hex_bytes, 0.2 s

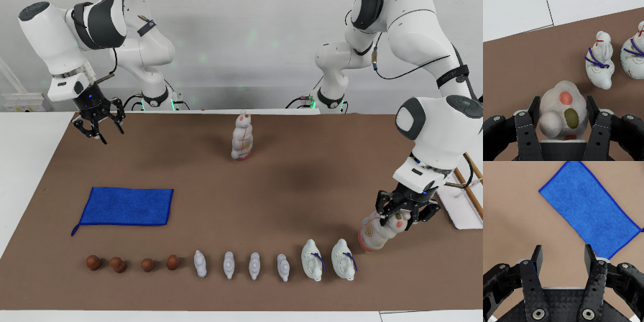R -374 614 544, 19 97 -17, -70 1 -71, 54. L 419 678 298, -6 95 -30, -98 0 20, 58. Camera 875, 1 80 60, 100 -2 0

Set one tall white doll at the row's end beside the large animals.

8008008008008008006279137CA8A08657EF6E7CDB
